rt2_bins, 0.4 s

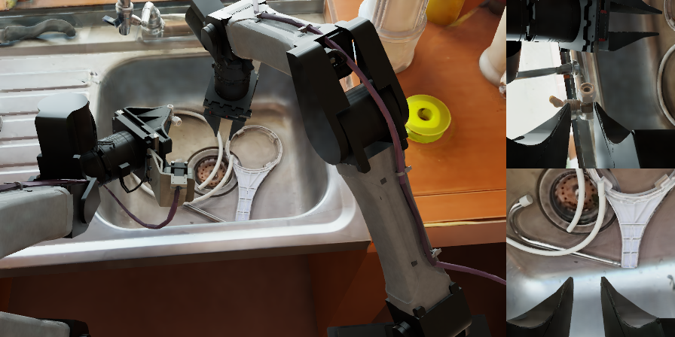R 404 12 -55, 14 7 -99, -30 -95 -11, 22. L 348 98 67, 57 -75 -34, -35 15 -92, 18. Camera -117 4 701, 50 -4 -87, -8 -100 0

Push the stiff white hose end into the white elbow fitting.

0 129 134 106 122 122 137 194 128 128 128 128 128 128 255
